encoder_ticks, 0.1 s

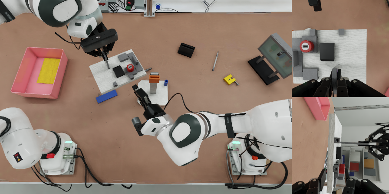R joints 29 -5 58 -135 -104 126 43, 197 72 351, 82 53 -19, 14 13 98, 41. L joints -57 -16 13 -116 -5 97 110, 323 204 408, -16 -8 -98, -45 89 0, 8. Camera -96 30 1036, 36 0 -93, 0 -100 0
2379,1993,2702,513,863,3480,2538,41,1403,1867,2197,730,1988,3149,3305,8

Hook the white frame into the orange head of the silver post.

2373,2019,2700,514,794,3489,2596,41,1403,1867,2197,730,1988,3149,3305,0
